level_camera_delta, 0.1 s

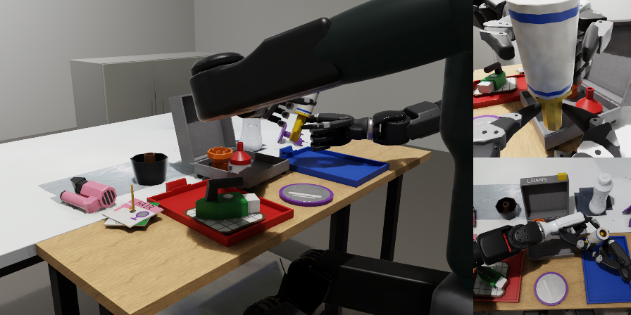R 148 239 1028, -90 3 -44, -44 4 90, 19, tips 20 73 204, 16 114 201, 3 69 135, -20 76 137, -43 84 138. L 167 182 1033, 94 13 32, -33 3 94, 45, tips 6 82 186, 9 147 182, 20 97 133, 42 104 129, 65 111 125. Camera 349, 0 29 96, 100 0 0

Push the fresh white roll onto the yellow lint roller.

R500504500500500498481t500500500i500500500l500500500 L504490500502501499505t500501500i500500500l500500500
